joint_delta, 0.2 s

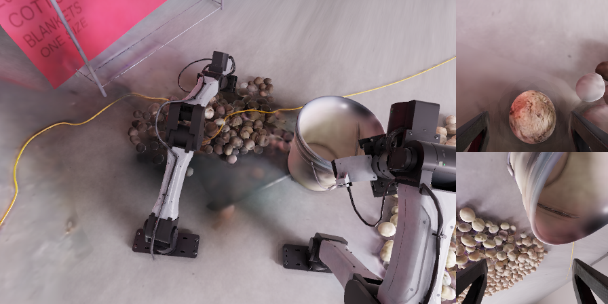R joints -5 60 91 -93 14 -112, 173 -285 328, 44 -28 -86, 89 29 36, 78. L joints -9 153 134 -26 1 -1, 667 118 51, 69 -13 -71, -16 -99 2, 70. Camera -124 42 848, 49 3 -87, 10 -100 2

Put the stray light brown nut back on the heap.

R500500500500500500501 L496529534480493494499
